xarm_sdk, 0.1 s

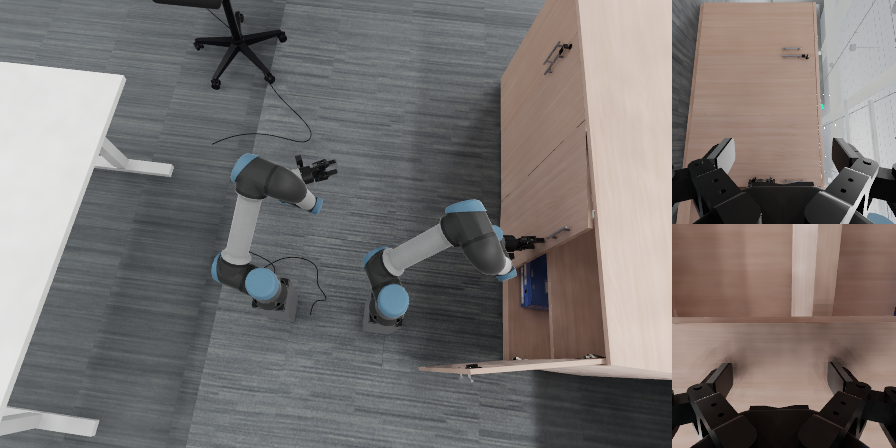R 351 -868 515, 13 -99 -1, 0 1 -100, 85. L 543 39 638, 43 -90 0, 0 0 100, 85. Camera -249 -66 2183, 33 4 -94, 13 -99 0
right.set_servo_cartesian([351.2, -868.0, 514.8, -90.3, -0.2, -172.4])
right.set_gripper_position(847)
left.set_servo_cartesian([543.3, 38.9, 637.6, 89.8, 0.1, 25.2])
left.set_gripper_position(848)

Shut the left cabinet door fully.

right.set_servo_cartesian([349.5, -877.5, 514.7, -90.4, -0.2, -172.3])
right.set_gripper_position(848)
left.set_servo_cartesian([543.5, 39.1, 637.7, 89.8, 0.1, 25.2])
left.set_gripper_position(850)
